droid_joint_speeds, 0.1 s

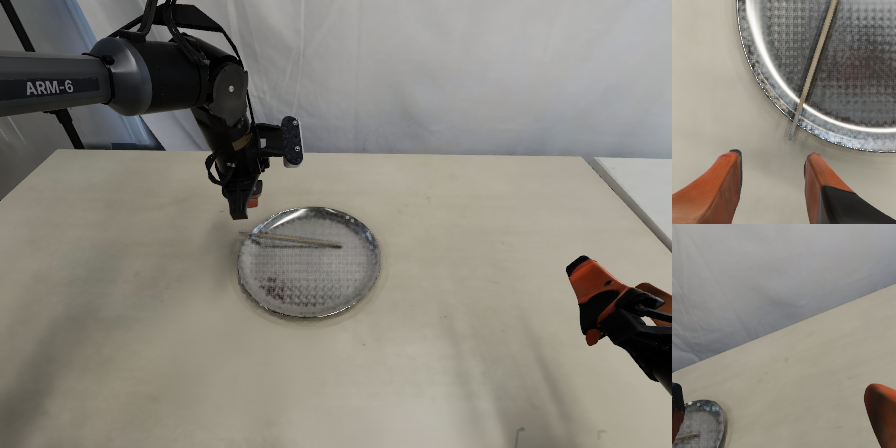R joints 7 0 -1 -30 16 56, 182 -294 217, 99 4 -13, -1 -91 -42, 100. L joints -27 110 -88 11 57 51, 408 127 142, 33 3 -94, -93 -12 -34, 31. Camera -9 -11 483, 71 0 -70, 1 -100 1

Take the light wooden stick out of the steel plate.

[0.00, 0.00, 0.00, 0.00, 0.00, 0.00, 0.00, -0.04, 0.28, -0.25, -0.13, 0.15, 0.27, 0.70]
